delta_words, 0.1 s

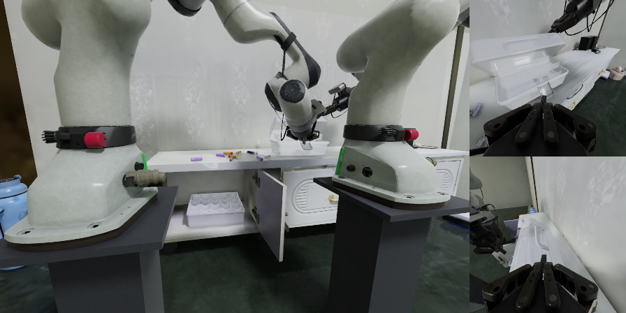R 433 -20 1018, -86 50 4, 7 3 100, 0. L 305 88 822, 42 48 77, 87 1 -49, 0. Camera 498, 0 19 98, 100 0 0

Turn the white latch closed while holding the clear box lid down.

R left 7 down 23 near 41 tipaway 1 cw 1 tipright 9 close 1 L left 6 down 36 near 5 tipaway 7 tipright 5 open 1
